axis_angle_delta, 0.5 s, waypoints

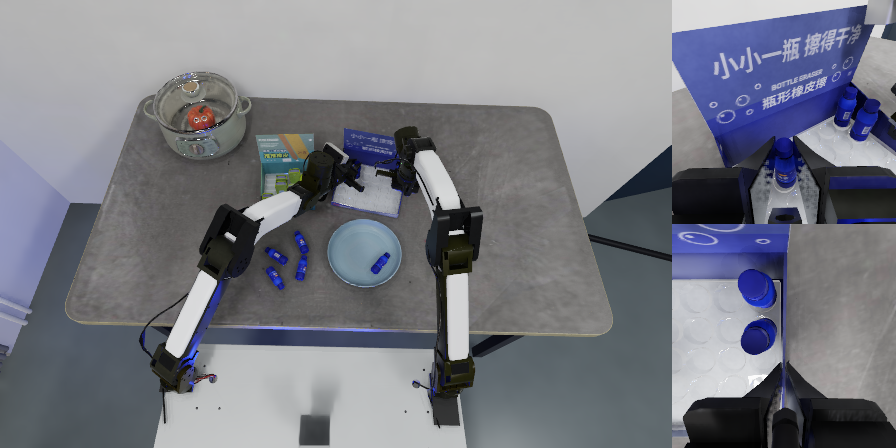R 512 -234 39, 20 -5 -98, -22 -97 0, 2. L 571 -98 78, 69 -62 -36, -67 -74 -1, 15. Camera -106 -33 981, 47 -1 -88, 2 -100 2

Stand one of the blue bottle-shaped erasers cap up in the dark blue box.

right position: 0.0 0.0 0.0; rotation: -0.11 0.99 -0.02 0.1; gripper: 0.0
left position: 0.0 0.0 -0.9; rotation: 0.95 0.26 -0.19 0.4; gripper: 0.0
